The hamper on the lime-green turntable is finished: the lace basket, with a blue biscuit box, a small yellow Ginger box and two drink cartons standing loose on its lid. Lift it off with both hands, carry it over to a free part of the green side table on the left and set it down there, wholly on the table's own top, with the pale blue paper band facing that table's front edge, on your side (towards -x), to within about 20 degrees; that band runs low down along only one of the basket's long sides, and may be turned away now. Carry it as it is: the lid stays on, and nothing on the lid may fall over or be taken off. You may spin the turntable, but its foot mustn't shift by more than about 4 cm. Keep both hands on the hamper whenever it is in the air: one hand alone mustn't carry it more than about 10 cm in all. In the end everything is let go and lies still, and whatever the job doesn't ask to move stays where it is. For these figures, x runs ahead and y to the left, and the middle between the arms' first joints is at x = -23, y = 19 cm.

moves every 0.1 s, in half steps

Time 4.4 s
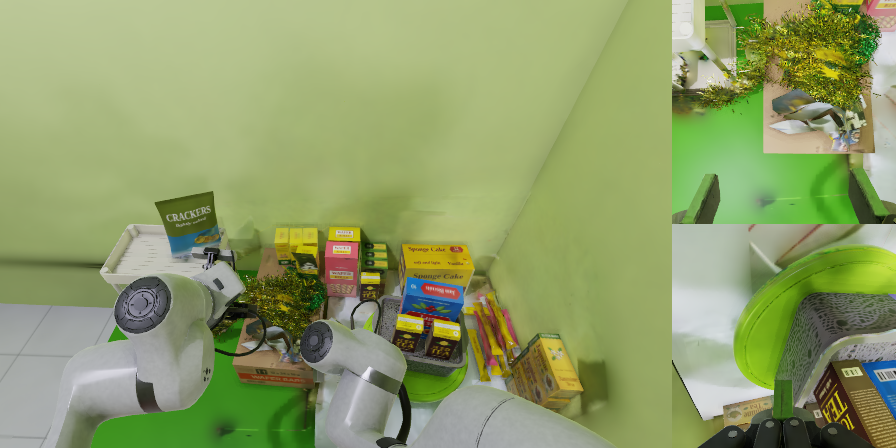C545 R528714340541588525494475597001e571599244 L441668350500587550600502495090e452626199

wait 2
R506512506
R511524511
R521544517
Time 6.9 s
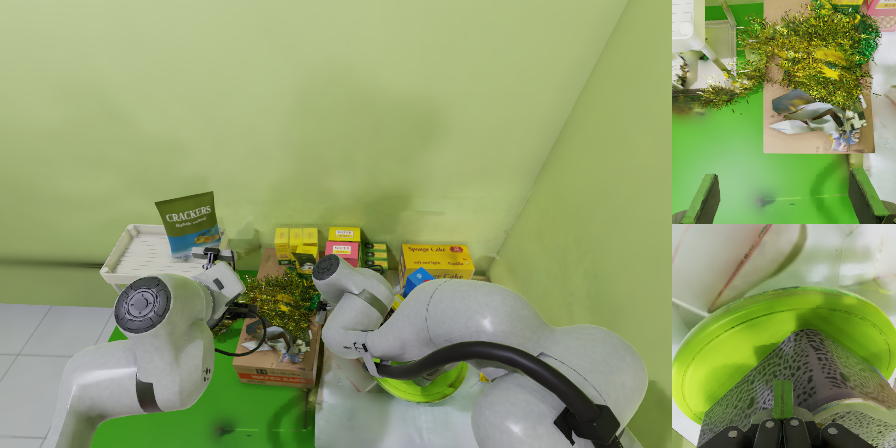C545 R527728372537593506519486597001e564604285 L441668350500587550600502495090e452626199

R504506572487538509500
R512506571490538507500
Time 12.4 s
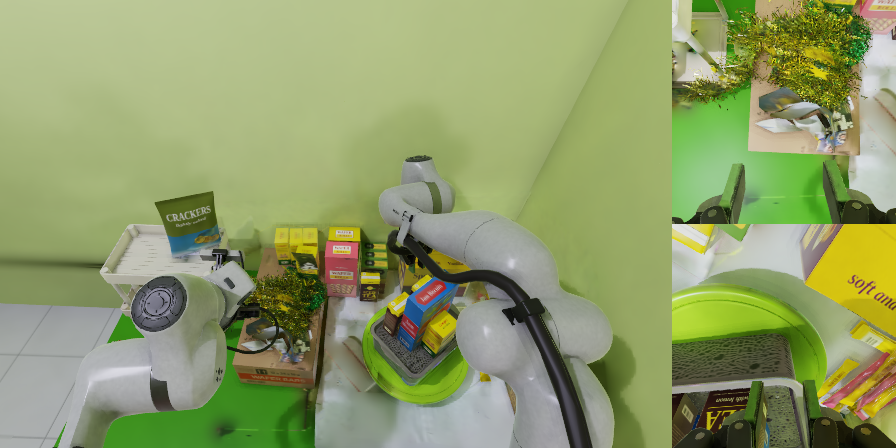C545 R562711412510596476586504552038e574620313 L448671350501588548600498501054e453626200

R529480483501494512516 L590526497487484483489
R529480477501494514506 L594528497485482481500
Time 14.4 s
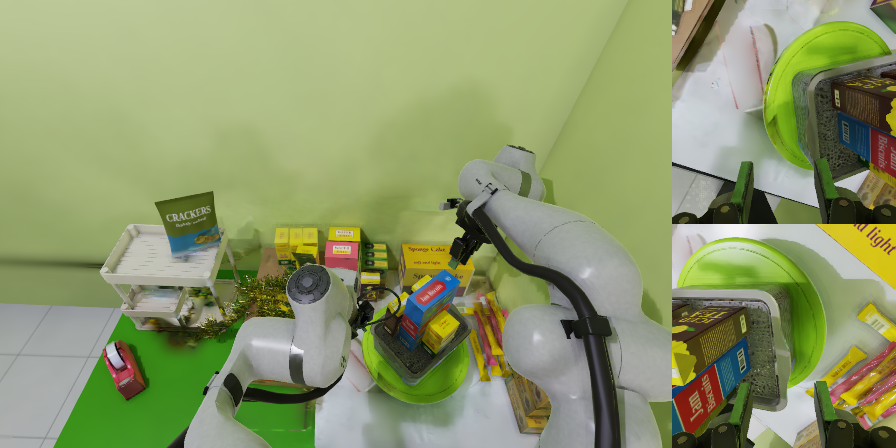C545 R586696403475594476576534555049e587613302 L512691348525594524579466550047e455608222

R511490479502496506500 L554504505495490490500
R511492481502496506500 L548502505496492492500
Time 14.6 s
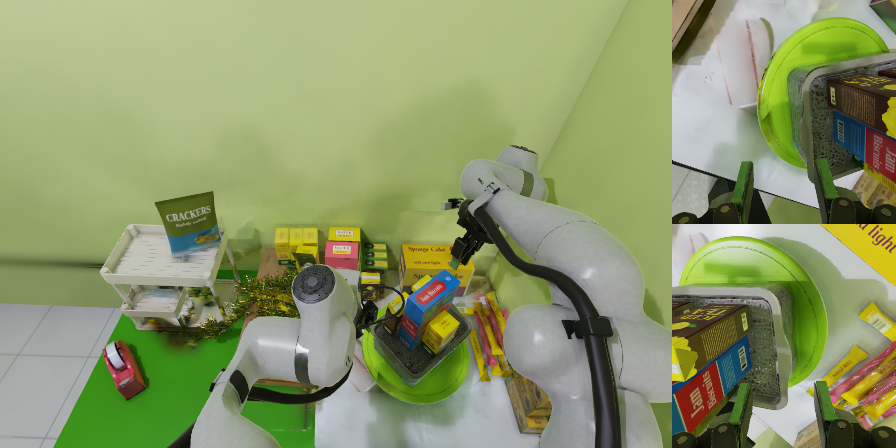C545 R587695403474593476576535555049e587612302 L515692348526594524578465552047e455607224

R513492481504496506500 L546500504496492492500
R513492483504496506500 L544500504498492492500
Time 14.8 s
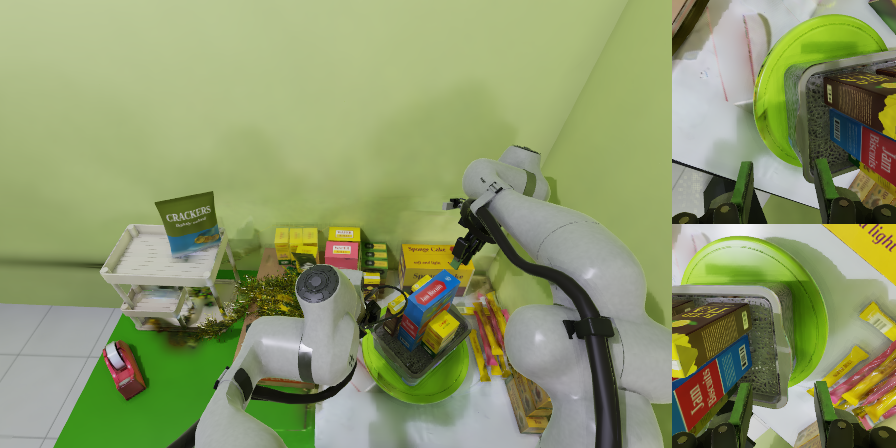C545 R587695403473593476576536555049e587612302 L517693348526594523577465554047e456607225

R513492481502496506500 L542500504498492492500
R511492481502496506500 L540500504498494492500
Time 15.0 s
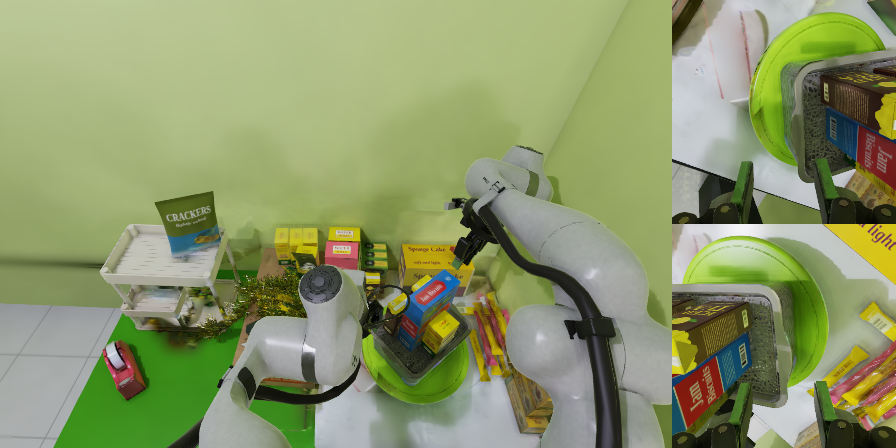C545 R588695402472593476575537555049e588612302 L518693348527593523576465555047e456606226

R511492481502496504500 L538500504498494492500
R509492484502496504500 L534498504498496492500
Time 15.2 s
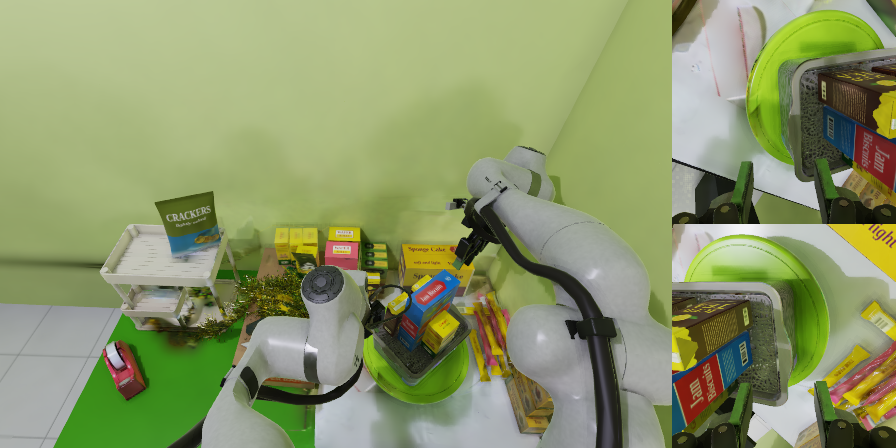C545 R588694402471593476575538555049e588612302 L519693348528593523575464556047e456606226

R507492484504496502500 L528498503498496494500
R505494486504496502500 L524496503500496494500
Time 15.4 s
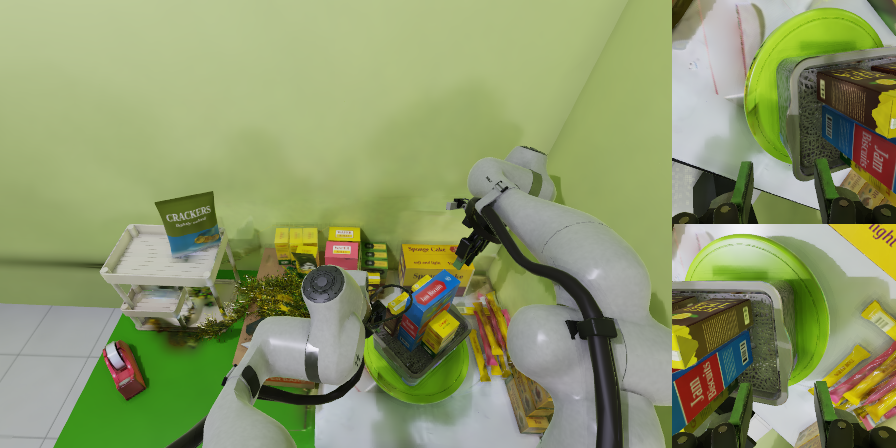C545 R589694402471593476575538555049e588612301 L520694348528593522575464556047e456606227

R505494486 L522496503
R505496486 L522494503
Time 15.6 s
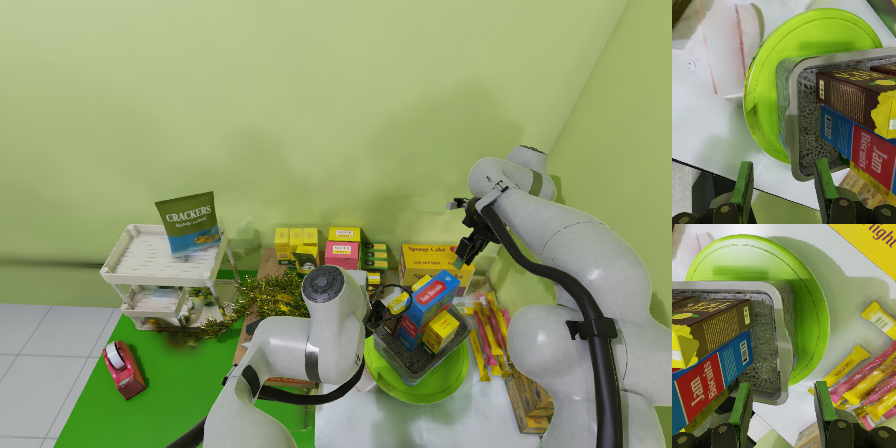C545 R589694402471593477575538555049e588612301 L520694348529593523574464556047e456606227

R505496486 L520494501
R505498486 L518496501
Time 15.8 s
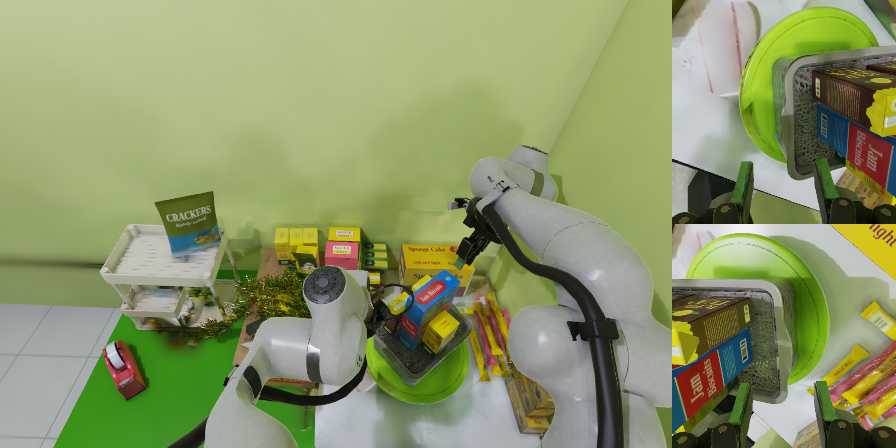C545 R589693401470593477574538556049e588612301 L522693348529593523573463557047e456606227

R503500488 L512498501
R498500494 L506498502
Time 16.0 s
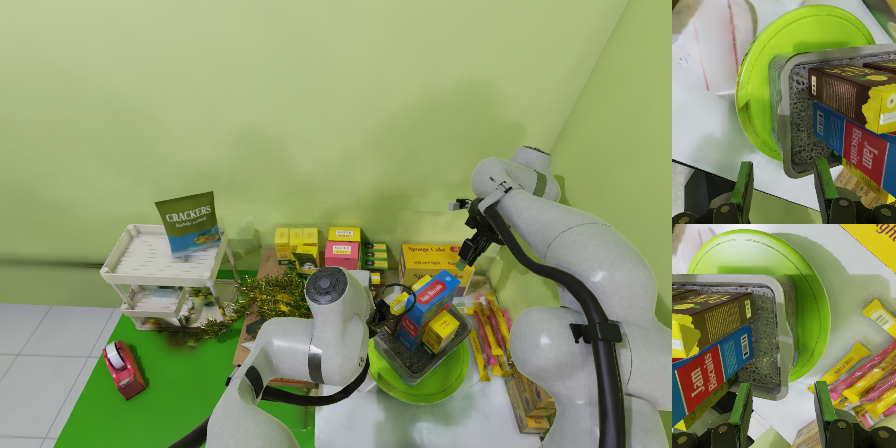C545 R590693400470593477573538556049e588611300 L523693348530593523573462557047e456605227

hold
R496502504
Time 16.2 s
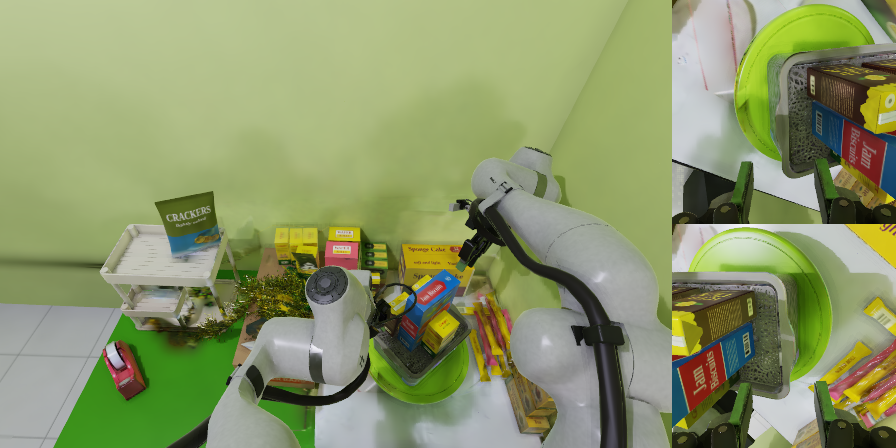C545 R589693400470593477573538557049e588611299 L523693348530593523573462557047e456605228

R498504506
R500502506
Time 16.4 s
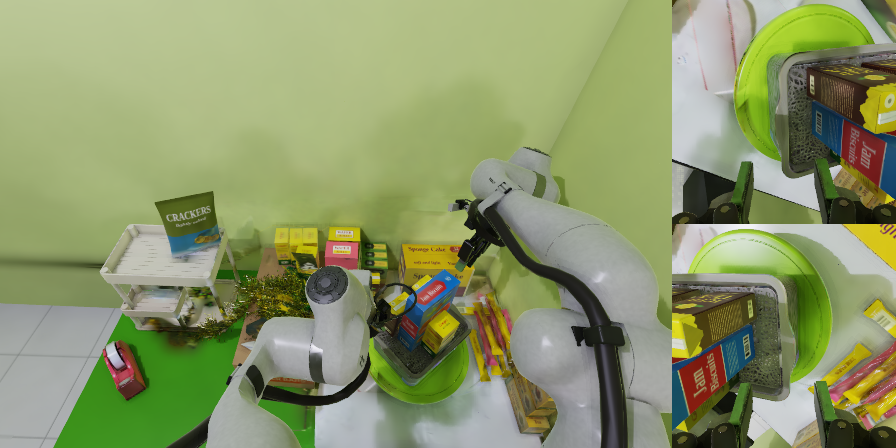C545 R589693400470593477573538557049e588611299 L523693348530593523573462557047e456605228

R502502504
R502500504
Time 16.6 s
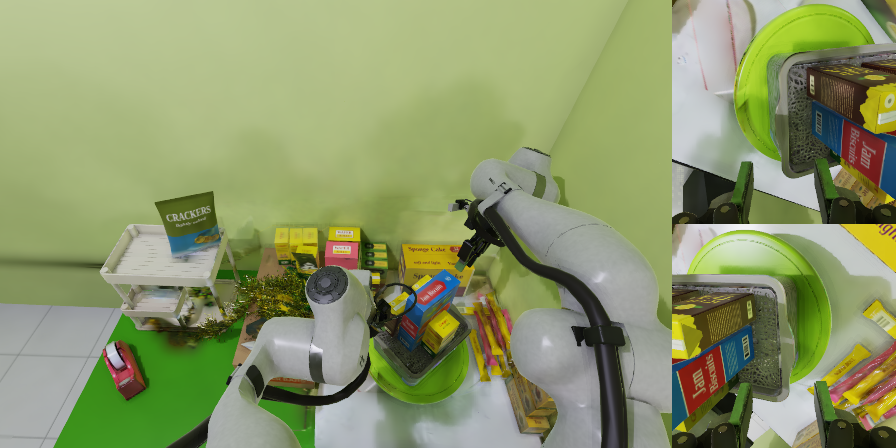C545 R589693400470593477573537557049e588611299 L523693348530593523573462557047e456605228

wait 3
R494518498496500502500 L504516504502500498500
R490534491494500506500 L510534509504500496500
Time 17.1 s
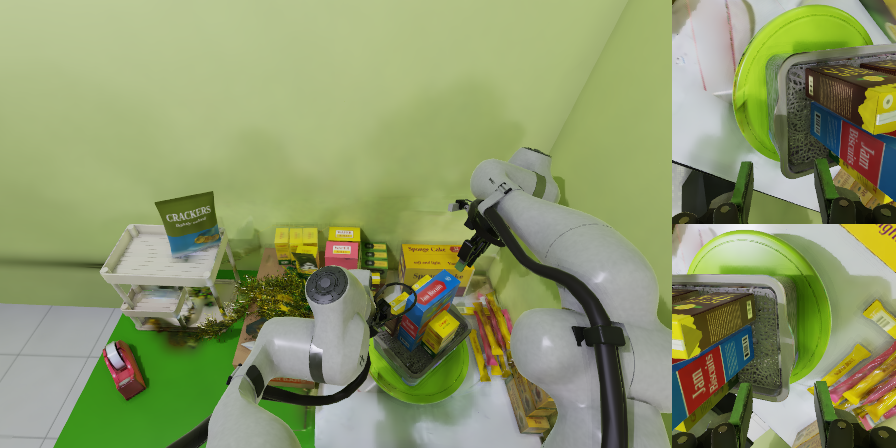C545 R589694400470593477573538557049e588611299 L523693349531592524572461557047e456605228

R481560483491500510500 L519562511506502492500
R475582479489500513500 L527584511509502488500
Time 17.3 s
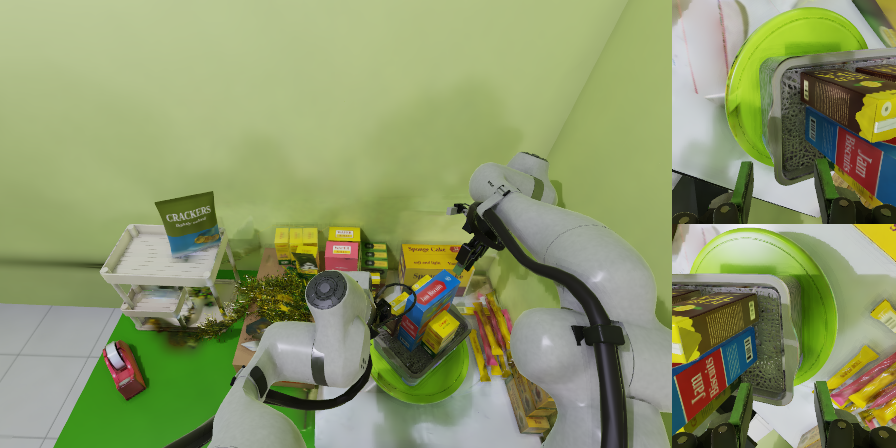C545 R587697398468591475573540556049e588611299 L525696350533591526570458558047e457604231

R477578481489498513500 L526582507509504490500
R475582481489498513500 L526588509509506490500
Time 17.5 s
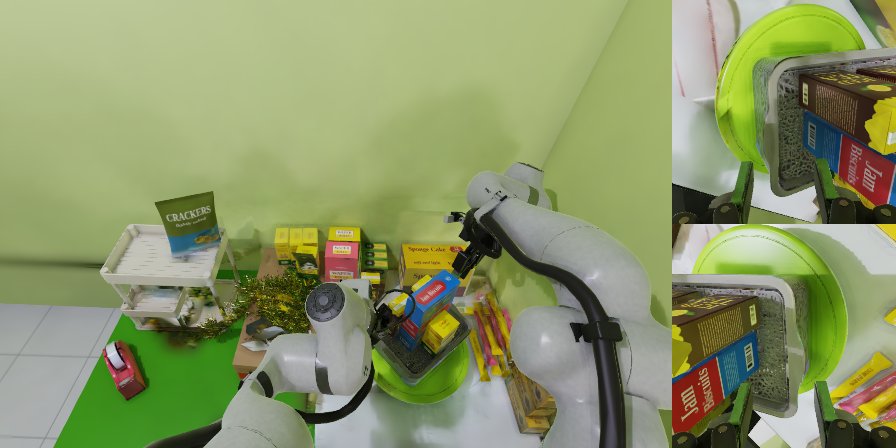C545 R586704396465590472571544554049e589612301 L527702351536589528568454557047e457602236

R473584481489498515500 L527590511511506491500
R477568485493498514500 L523576511510506493500
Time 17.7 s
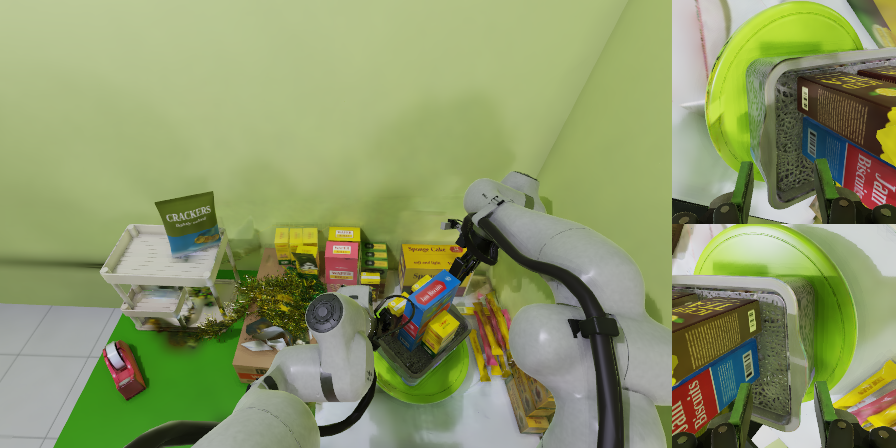C545 R584709395462588470570548553049e589613302 L530708352539587531567451556047e457601242

R477568483493498512500 L522576509508506492500
R479562483493498512500 L521572513508506492500
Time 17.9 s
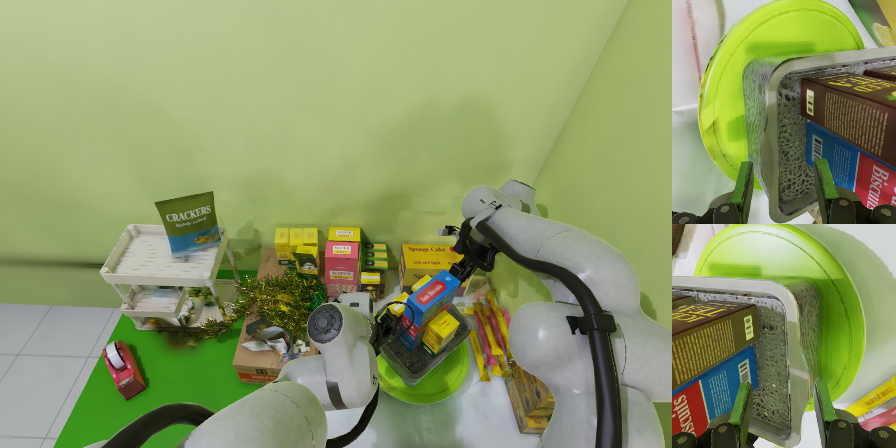C545 R582714393460586468568551552049e590614303 L531713353541585532565448555047e458599249

R483548487493498510500 L515556511506506494500
R485546489493498510500 L517552513506506496500
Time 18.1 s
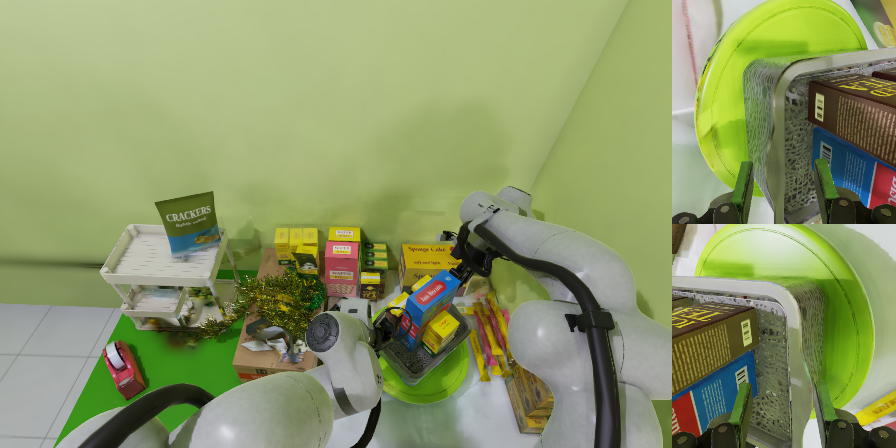C545 R581718392458585466567553552049e590615304 L532717353543584533564446554047e459599255

R486542491495500510500 L519542515506506496500
R488534495498500508500 L517530515508506498500
